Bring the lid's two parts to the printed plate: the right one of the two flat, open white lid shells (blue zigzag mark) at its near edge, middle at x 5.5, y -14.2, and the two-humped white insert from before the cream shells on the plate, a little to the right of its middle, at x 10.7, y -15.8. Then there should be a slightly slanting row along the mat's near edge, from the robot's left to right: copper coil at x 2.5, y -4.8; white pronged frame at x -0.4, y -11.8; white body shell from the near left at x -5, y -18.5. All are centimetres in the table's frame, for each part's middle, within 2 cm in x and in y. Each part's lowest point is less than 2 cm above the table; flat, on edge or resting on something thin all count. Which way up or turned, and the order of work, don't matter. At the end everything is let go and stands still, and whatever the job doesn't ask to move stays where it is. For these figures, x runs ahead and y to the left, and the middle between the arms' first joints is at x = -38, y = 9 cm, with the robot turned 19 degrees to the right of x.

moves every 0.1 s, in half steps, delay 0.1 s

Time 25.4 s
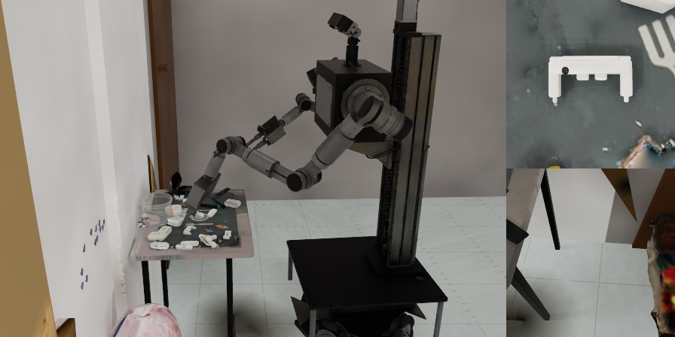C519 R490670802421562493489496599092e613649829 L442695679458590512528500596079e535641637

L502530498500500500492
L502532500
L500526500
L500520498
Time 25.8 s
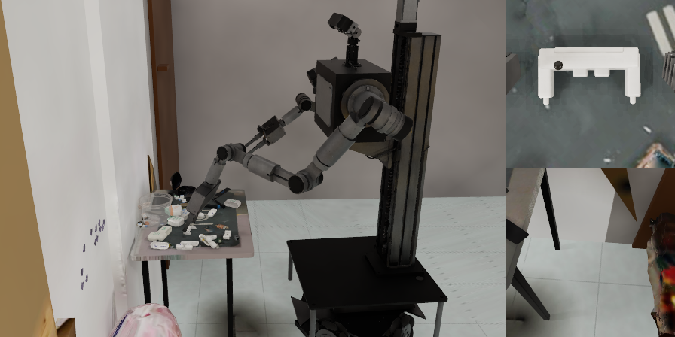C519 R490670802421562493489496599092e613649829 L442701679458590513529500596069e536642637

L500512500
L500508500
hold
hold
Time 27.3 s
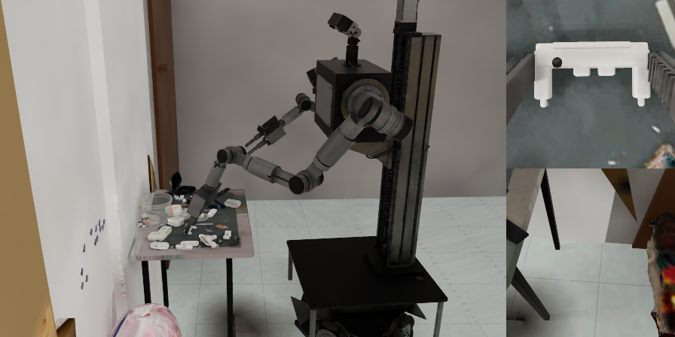C519 R490670802421562493489496599092e613649829 L443702678458590512528500596053e536643637

L500450500
L500470500
L500494500
hold
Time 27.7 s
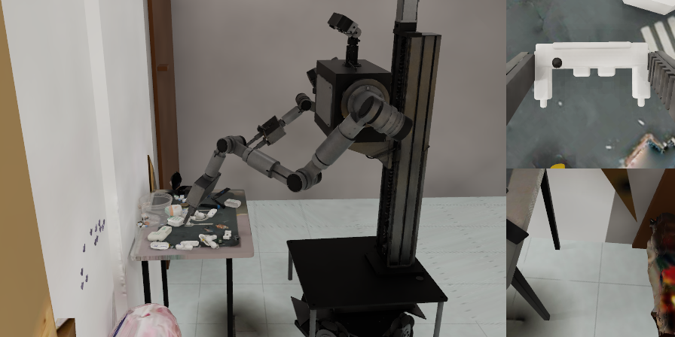C519 R490670802421562493489496599092e613649829 L442694678458590512528501596053e535641637

hold
L524498528
L548496553
L570498582
L586498599
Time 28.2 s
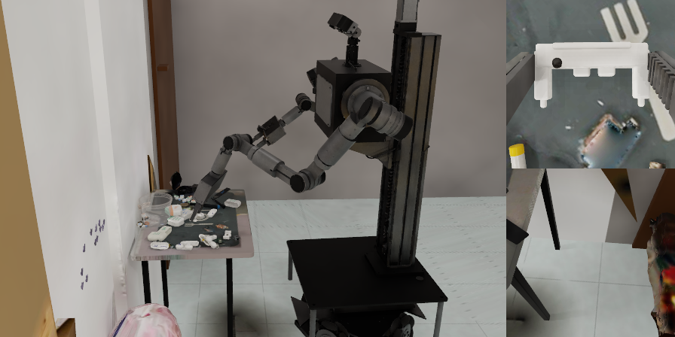C519 R490670802421562493489496599092e613649829 L449694686458590512528501596053e539643641

L593498603
L593496603
L577516586e533508532
L562536571e529510521
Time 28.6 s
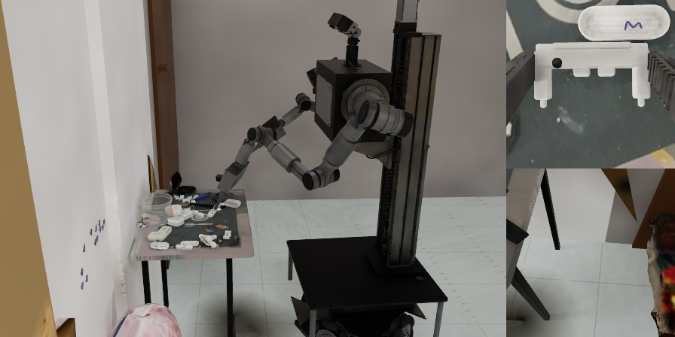C519 R490670802421562493489496599092e613649829 L468693708458590512528500596053e548646653

L534544536
L510544510
L502532500
L500520500
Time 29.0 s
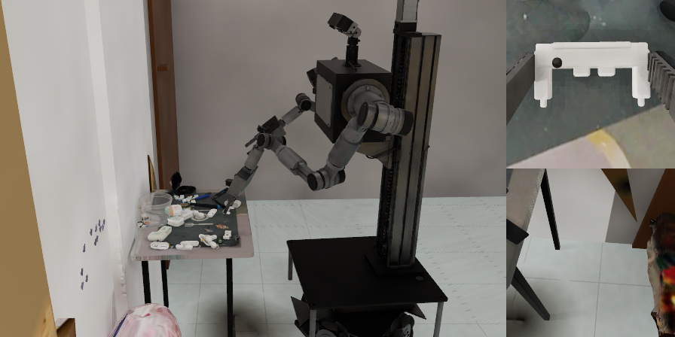C519 R490670802421562493489496599092e613649829 L475702715458590512529500596053e552647655

L500510500500500500514
L500502500500500500512
L500500500500500500505
hold
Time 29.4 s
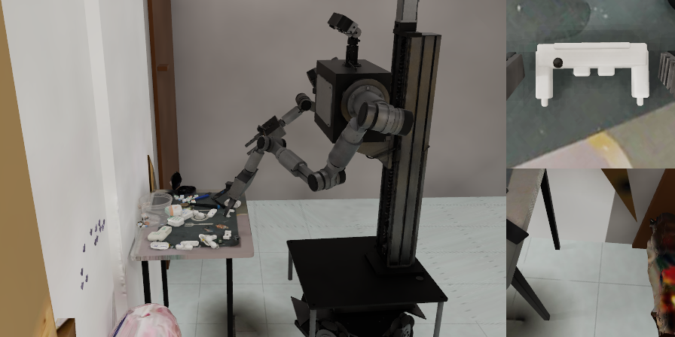C519 R490670802421562493489496599092e613649829 L475704715458590512529500596065e552648654

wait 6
L500476500
L500452498
L494438471499500494493
L490432443497500486493
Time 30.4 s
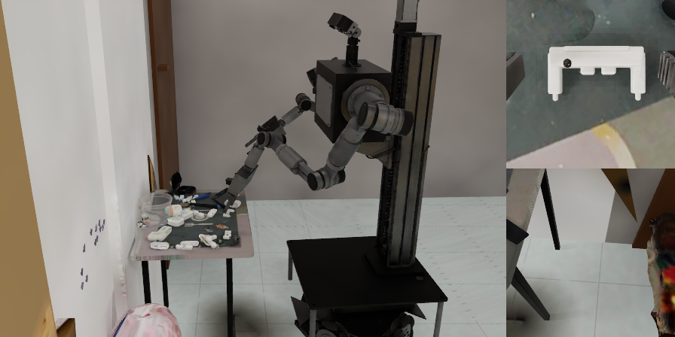C519 R490670802421562493489496599092e613649829 L475698713459591512529500596063e551647654

L485460417494500481492
L483490399494500479494
L483506408494500483500e458494447
L486514421497500486500e465496448
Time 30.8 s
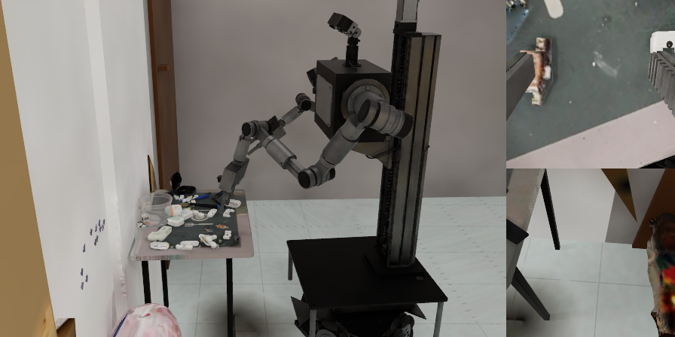C519 R490670802421562493489496599092e613649829 L472691695473596508529500596055e544644650

L491518455499498494500
L496522491
L500518500
L500514500
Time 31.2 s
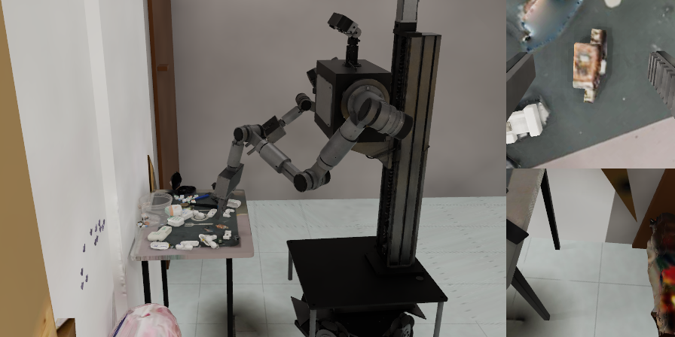C519 R490670802421562493489496599092e613649829 L470694687476597507528500596054e540644644

L500508500
Le492498491
Le492496491
hold
